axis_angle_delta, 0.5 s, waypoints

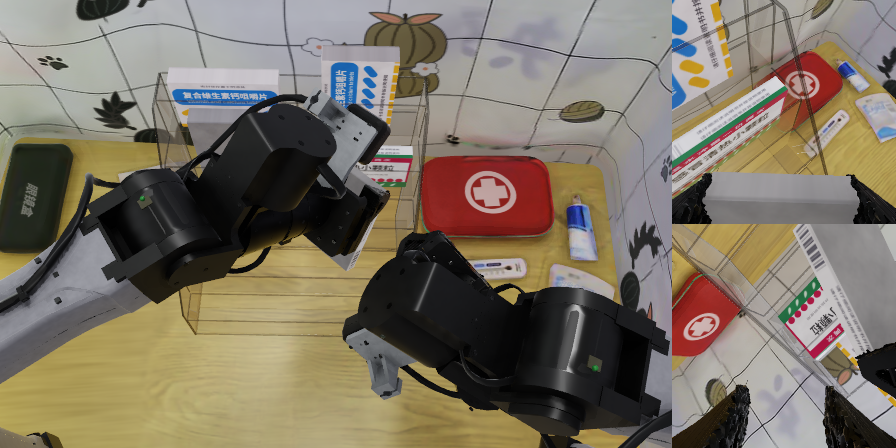R 196 -120 318, 76 12 -64, 42 66 63, 39. L 275 -58 326, 55 -58 -60, -68 -73 7, 62. Camera -47 -26 869, 45 -1 -89, -1 -100 1

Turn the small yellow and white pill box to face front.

right position: -2.6 6.0 -0.9; rotation: -0.23 -0.65 0.73 21.9; gripper: 3.9
left position: -3.4 0.3 -1.4; rotation: -0.12 0.63 -0.76 42.2; gripper: 5.8
